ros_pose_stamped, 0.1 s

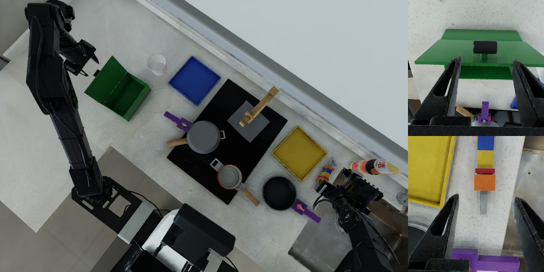R 450 -350 80, 40 1 -92, 4 -100 1, 52. L 309 566 191, 0 1 -100, 100 4 0, 48. Camera 235 47 900, 14 9 -99, 56 -83 0
right_pose: {position: {x: 0.4498, y: -0.3496, z: 0.0802}, orientation: {x: 0.978, y: 0.022, z: 0.205, w: 0.001}}
right_gripper: {position: 0.0520}
left_pose: {position: {x: 0.3094, y: 0.5662, z: 0.1912}, orientation: {x: -0.691, y: -0.723, z: -0.004, w: 0.002}}
left_gripper: {position: 0.0481}

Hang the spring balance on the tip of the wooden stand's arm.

right_pose: {position: {x: 0.4518, y: -0.3502, z: 0.0784}, orientation: {x: 0.978, y: 0.022, z: 0.206, w: 0.001}}
right_gripper: {position: 0.0516}
left_pose: {position: {x: 0.3093, y: 0.5663, z: 0.1911}, orientation: {x: -0.691, y: -0.723, z: -0.004, w: 0.003}}
left_gripper: {position: 0.0483}
